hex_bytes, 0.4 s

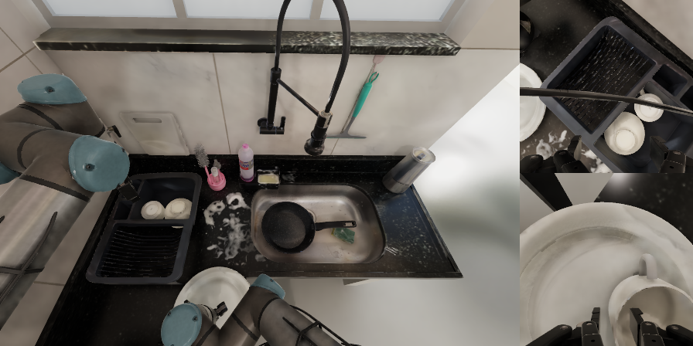R -152 802 -36, 0 100 -2, -82 -1 -57, 35. L -373 504 281, -5 100 -9, -67 4 74, 75. Camera 866, 1 82 57, 100 -1 0

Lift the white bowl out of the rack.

80380764E8008008009A1800800800800800800256
